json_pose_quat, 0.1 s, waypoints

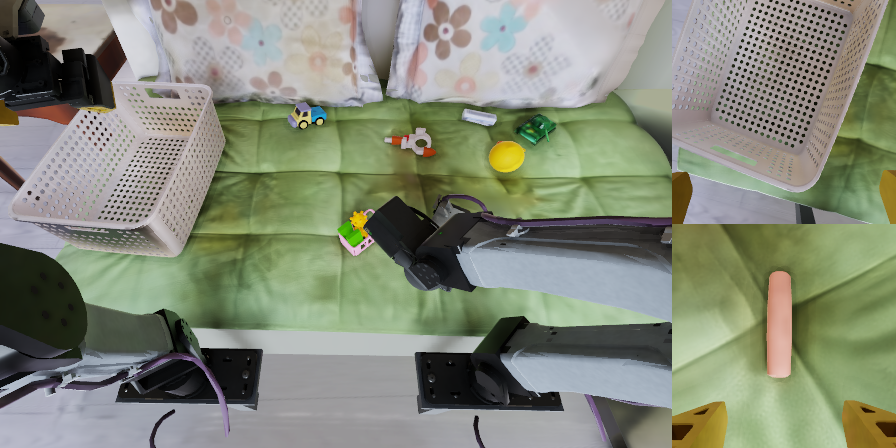R 207 -165 37, 55 -29 -79, -48 -88 -1, 54. L 247 348 319, 45 14 -88, 27 -96 -2, 93. Camera -83 1 570, 55 1 -83, 2 -100 0
{"right": {"position": [0.207, -0.165, 0.037], "rotation": [0.074, 0.915, -0.237, 0.317], "gripper": 0.054}, "left": {"position": [0.247, 0.348, 0.319], "rotation": [0.042, -0.961, -0.130, -0.240], "gripper": 0.093}}

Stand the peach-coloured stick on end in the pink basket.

{"right": {"position": [0.216, -0.168, 0.047], "rotation": [0.075, 0.900, -0.244, 0.352], "gripper": 0.055}, "left": {"rotation": [0.040, -0.962, -0.125, -0.241]}}
